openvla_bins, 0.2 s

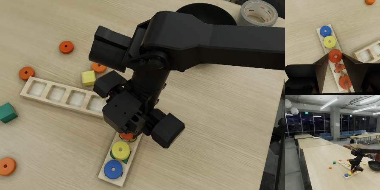R -27 71 531, -27 69 67, -76 -58 29, 33. Camera 549, -1 -45 -89

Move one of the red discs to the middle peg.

128 129 130 128 128 128 80
